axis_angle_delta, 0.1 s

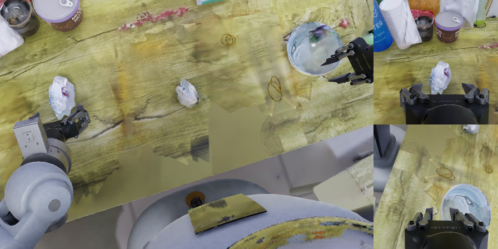R 293 -350 55, 17 39 -91, 94 20 26, 35. L 380 227 90, 64 -5 -77, -7 -100 0, 86. Camera 101 36 1003, 18 -6 -98, -30 -95 0

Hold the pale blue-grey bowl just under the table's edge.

right position: 0.0 -0.1 -0.2; rotation: -0.57 0.79 -0.22 0.1; gripper: 0.0
left position: 0.0 0.0 0.0; gripper: 8.6
